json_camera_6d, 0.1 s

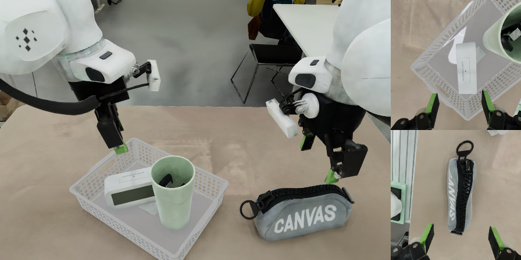R 235 68 549, -1 78 63, -22 -62 76, 82. L -158 22 593, 15 74 66, 29 60 -74, 64. Camera 569, 2 -77 -63
{"right": {"position": [0.235, 0.068, 0.549], "rotation": [-0.976, 0.126, -0.177, -0.216, -0.618, 0.756], "gripper": 0.082}, "left": {"position": [-0.158, 0.022, 0.593], "rotation": [0.944, -0.305, 0.124, 0.293, 0.605, -0.741], "gripper": 0.064}}

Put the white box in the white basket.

{"done": true}
